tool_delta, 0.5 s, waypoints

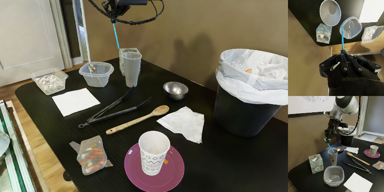R -136 170 890, -28 87 41, -84 -2 -54, 6. Camera 498, 3 56 83, 100 -5 0

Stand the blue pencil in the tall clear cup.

R546459465508480508494
